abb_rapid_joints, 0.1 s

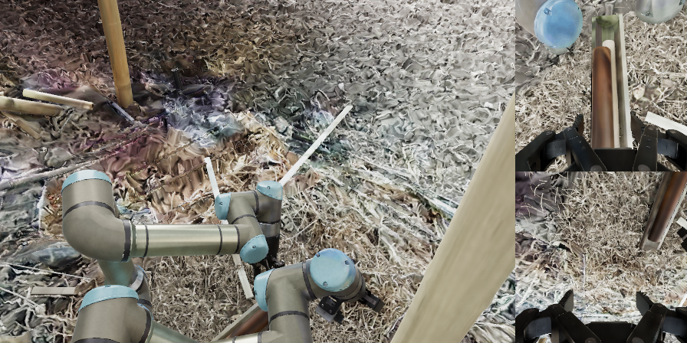R joints 44 -128 110 -96 -70 -41, 373 -260 413, 50 -1 -86, 0 100 -1, 88. L joints 60 -92 113 -100 -114 -18, 360 19 176, -36 -26 -90, 10 94 -32, 69. Camera -211 -458 1352, 54 48 -69, 66 -75 0
T_ROB_R: MoveAbsJ [44.1,-127.9,110.2,-95.6,-69.7,-41.2], vmax, fine, tool0;
T_ROB_R: g_MoveTo 87.6;
T_ROB_L: MoveAbsJ [59.5,-92.0,112.6,-99.9,-114.4,-18.0], vmax, fine, tool0;
T_ROB_L: g_MoveTo 69.2;

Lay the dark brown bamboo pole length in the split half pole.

T_ROB_L: MoveAbsJ [63.0,-91.1,104.7,-91.4,-113.6,-14.2], vmax, fine, tool0;
T_ROB_L: g_MoveTo 68.9;
